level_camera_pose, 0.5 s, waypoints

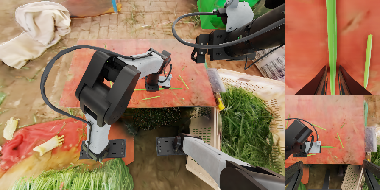R 214 249 236, -2 88 48, 100 -2 7, 98. L 57 549 258, 0 100 -1, 5 -1 -100, 21. Camera 562, 2 93 37, 100 -2 0
R553562309498588548600498507098 L514637314500600499505499400021

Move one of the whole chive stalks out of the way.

L514637315499600499505499400013
